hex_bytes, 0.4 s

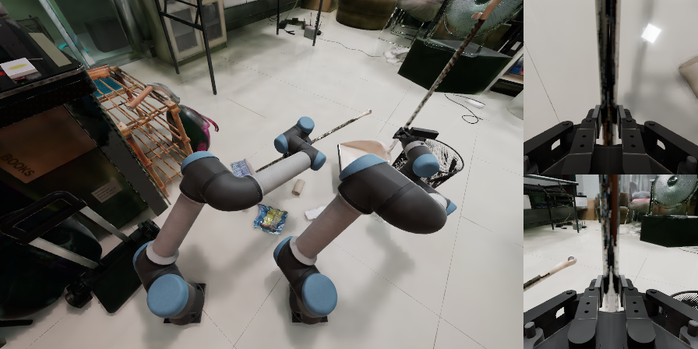R 682 588 738, 26 18 95, 96 -1 -26, 17. L 153 805 778, -17 95 26, 47 31 -83, 18. Camera 980, 1 78 62, 100 -2 0

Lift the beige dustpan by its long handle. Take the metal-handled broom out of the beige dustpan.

7097CB82C86B7F07D9FFE7F07DB90280A76D7FDFFC
